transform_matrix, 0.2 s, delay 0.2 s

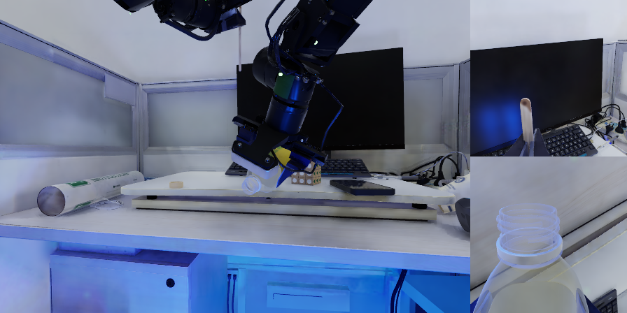R 434 -76 100, 51 21 -83, 40 80 44, 58. L 510 -36 411, 73 -67 16, -68 -74 0, 4. Camera -27 -11 145, 100 -2 -3, -2 -100 -1
right matrix: -0.762 0.398 0.511 0.434 0.558 0.804 0.206 -0.076 -0.329 0.442 -0.835 0.100; gripper: 0.058
left matrix: -0.118 -0.675 0.728 0.510 0.108 -0.737 -0.667 -0.036 0.987 0.000 0.160 0.411; gripper: 0.004

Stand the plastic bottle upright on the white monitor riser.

right matrix: -0.699 0.532 0.478 0.440 0.711 0.588 0.386 -0.074 -0.075 0.610 -0.789 0.127; gripper: 0.051
left matrix: -0.118 -0.675 0.728 0.511 0.108 -0.738 -0.667 -0.036 0.987 0.000 0.159 0.411; gripper: 0.000
